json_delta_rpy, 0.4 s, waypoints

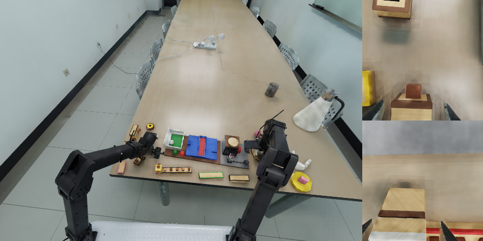R 398 -521 42, -3 -14 -99, 98 -22 1, 60. L 413 94 23, 49 -8 -87, -17 -98 -1, 54. Camera -64 -69 820, 67 0 -74, 2 -100 2

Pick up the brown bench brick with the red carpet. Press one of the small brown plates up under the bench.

{"right": {"rotation": {"roll": 0.3, "pitch": 0.1, "yaw": -0.5}, "grip": 0.22}, "left": {"position": {"x": 0.4, "y": -0.7, "z": -0.7}, "rotation": {"roll": 0.2, "pitch": 0.0, "yaw": -0.1}, "grip": 0.16}}
